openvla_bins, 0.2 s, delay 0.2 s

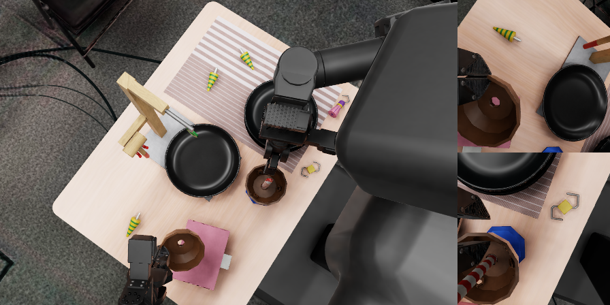R 108 34 974, -3 38 92, -20 90 -38, 30. L -159 232 865, 3 -23 97, 100 7 -1, 5. Camera 1058, 0 -21 -98

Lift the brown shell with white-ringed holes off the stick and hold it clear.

127 129 128 128 128 128 0 128 128 128 128 128 128 0
